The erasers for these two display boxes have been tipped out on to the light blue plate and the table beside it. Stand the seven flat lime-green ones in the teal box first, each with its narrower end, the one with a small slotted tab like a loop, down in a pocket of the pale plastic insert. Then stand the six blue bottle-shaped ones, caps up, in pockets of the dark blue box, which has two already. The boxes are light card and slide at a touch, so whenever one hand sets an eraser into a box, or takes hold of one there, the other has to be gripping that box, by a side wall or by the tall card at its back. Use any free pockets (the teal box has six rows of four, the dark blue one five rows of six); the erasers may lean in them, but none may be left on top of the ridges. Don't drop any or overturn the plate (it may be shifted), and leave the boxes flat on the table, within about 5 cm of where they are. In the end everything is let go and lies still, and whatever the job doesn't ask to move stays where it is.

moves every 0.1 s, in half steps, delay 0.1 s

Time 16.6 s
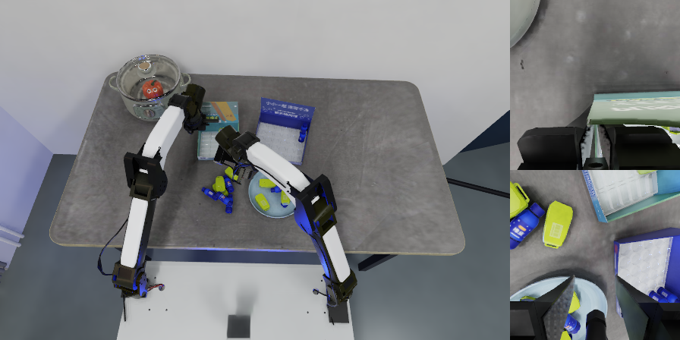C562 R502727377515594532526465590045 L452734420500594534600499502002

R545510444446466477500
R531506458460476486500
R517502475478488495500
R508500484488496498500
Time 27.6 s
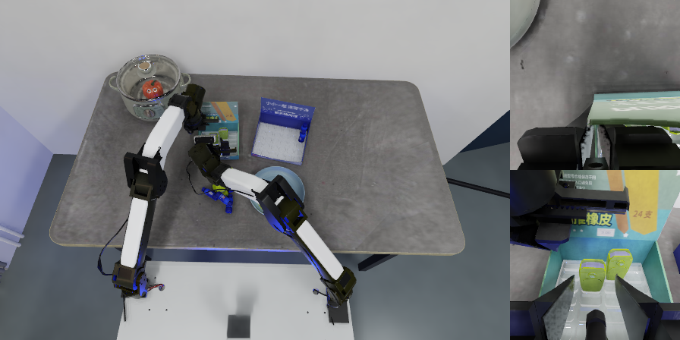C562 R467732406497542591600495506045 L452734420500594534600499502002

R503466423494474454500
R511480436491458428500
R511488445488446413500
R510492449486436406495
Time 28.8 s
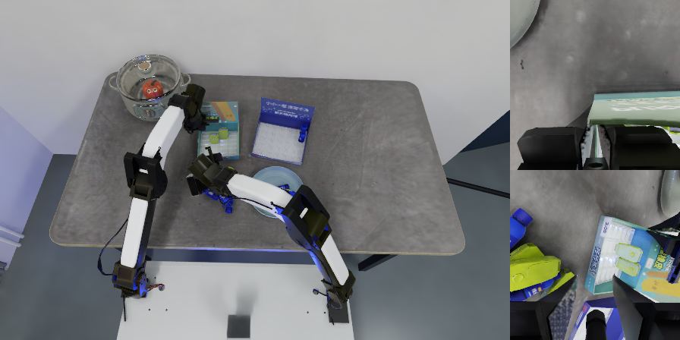C562 R472728375490574566466435568039 L452734420500594534600499502002

R507502444484406428500
R507502444483402432500
R508502442483400435500
R509500448483408445500
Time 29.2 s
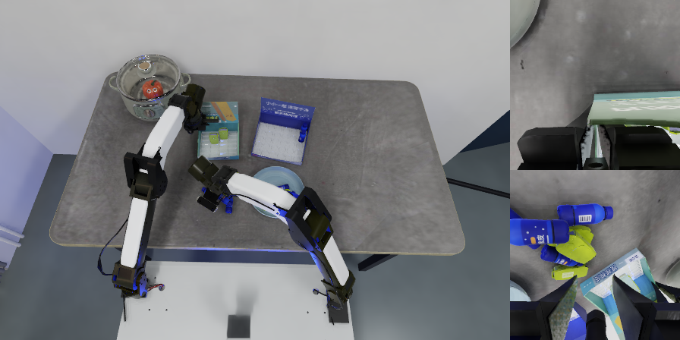C562 R475730366492585552412470536039 L452734420500594534600499502002

R509500451484416453500
R506498464487438469500
R504498473491456480500
R501496483495476491500
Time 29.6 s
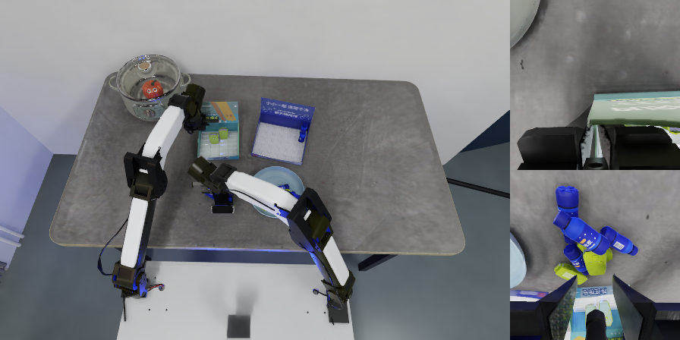C562 R477730359494591540400496494039 L452734420500594534600499502002

R500496487497488495500
R499494492
R498494493
R501496493
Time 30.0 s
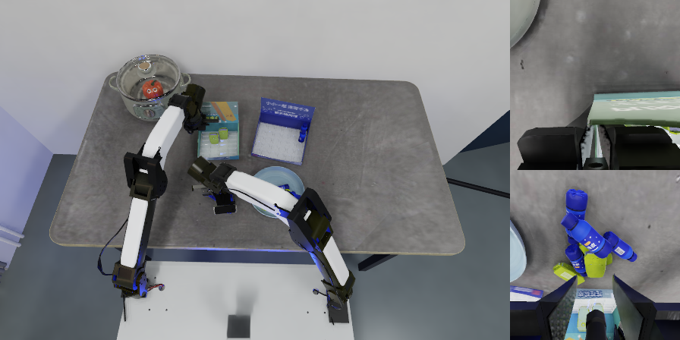C562 R477730358494592539401499488039 L452734420500594534600499502002

R501498493
R501498493
R501498493
R501498493
R501498493
R499498494
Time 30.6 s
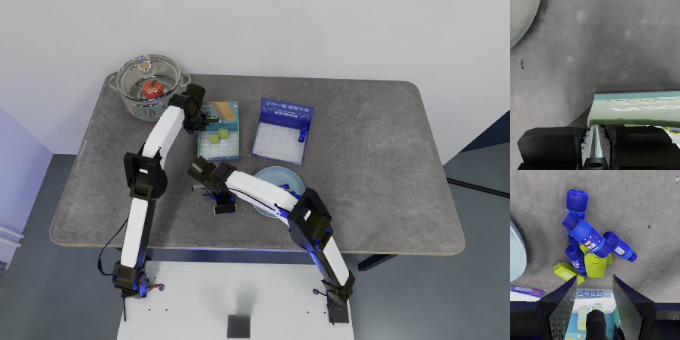C562 R477730358494592538401499487039 L452734420500594534600499502002

R500498497
R500496497
R498496499
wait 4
R500508497
R500520497
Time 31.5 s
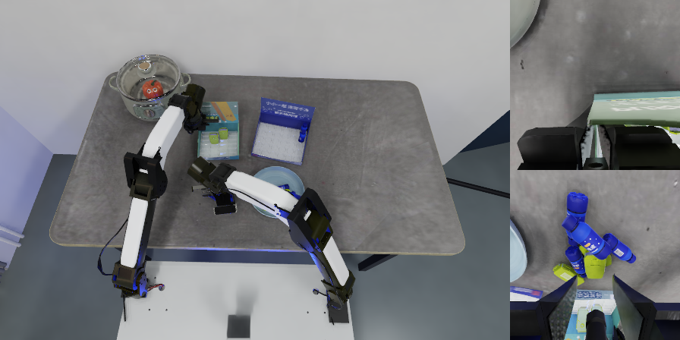C562 R477730357494592538401499487039 L452734420500594534600499502002

R500538500498500499500
R497550503
R497554507
R497550513
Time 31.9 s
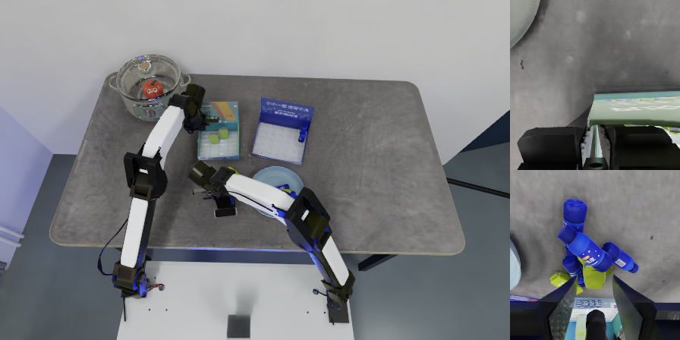C562 R476736357494593537401499486039 L452734420500594534600499502002

R499534514
R501524511
R502516507498500499494
R502512504498500499494
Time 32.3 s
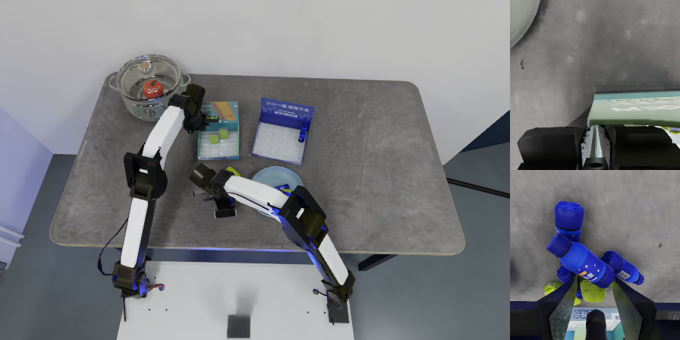C562 R476741359494593537401499486038 L452734420500594534600499502002

R503510503498500499489
R503508503498500499492
R503506503500500497486
R503504503500500497487
